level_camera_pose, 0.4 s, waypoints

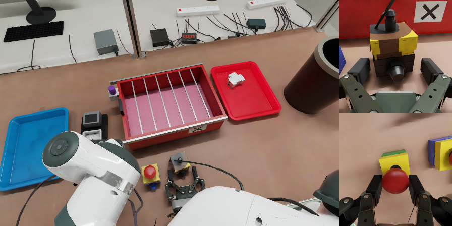R -199 678 97, -1 100 -1, 100 1 2, 46. L 46 773 163, -12 26 96, 99 0 13, 83. Camera 790, -1 88 48, 100 1 0
R450670274499600499600501502046 L512693291488526596599500513083

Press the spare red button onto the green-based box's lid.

R450670274500600500600500502006
